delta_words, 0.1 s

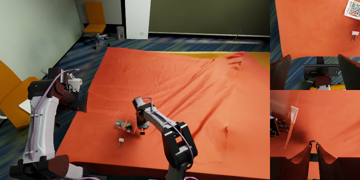R 53 762 385, 0 97 25, 100 -1 4, 14. L -296 524 367, 3 89 46, 100 -1 -5, 87. Camera 823, 0 72 70, 100 -1 0

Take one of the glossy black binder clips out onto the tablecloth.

R right 6 down 27 near 6 tipnear 3 ccw 1 tipright 1 close 14 L right 0 tipaway 0
